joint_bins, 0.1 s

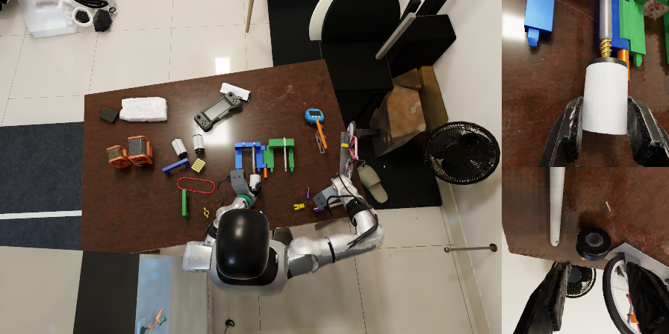R joints -58 -88 73 -2 -22 0 57, 251 -343 58, 16 -33 -93, 90 44 0, 50. L joints -12 1 -21 -26 -58 49 53, 268 -10 39, 69 -31 -65, -3 -91 41, 40. Camera 1 -12 1078, 31 2 -95, 1 -100 -1

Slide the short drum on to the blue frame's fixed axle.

128 128 128 128 128 128 128 161 130 128 126 127 130 126 127 0
